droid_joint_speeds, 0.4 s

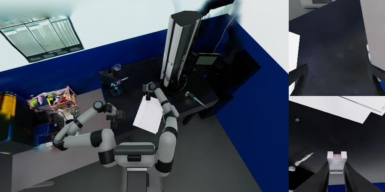R joints -41 9 -29 -65 -102 -53 -50, 616 -84 43, 43 -4 -90, 6 100 -2, 20. L joints -21 81 -21 -142 -21 -48 -84, 297 171 135, -2 -2 -100, 2 100 -2, 89. Camera -97 -49 1268, 46 0 -89, -1 -100 -1

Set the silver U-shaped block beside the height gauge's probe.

[-0.06, -0.26, 0.13, 0.53, -0.45, 0.13, 0.34, 1.00, 0.00, 0.00, 0.00, 0.00, 0.00, 0.00, 0.00, 0.01]
